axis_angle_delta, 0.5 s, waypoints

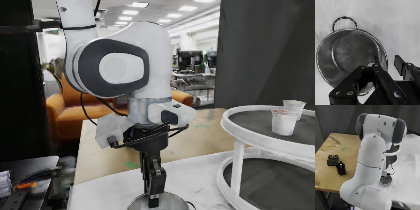R 412 -40 43, -1 -5 -100, 3 100 -5, 34. Camera 320 -398 331, 28 93 -23, 96 -28 0

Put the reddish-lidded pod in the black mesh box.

position: 1.9 -0.6 8.0; rotation: 0.83 0.17 0.53 0.3; gripper: 7.4
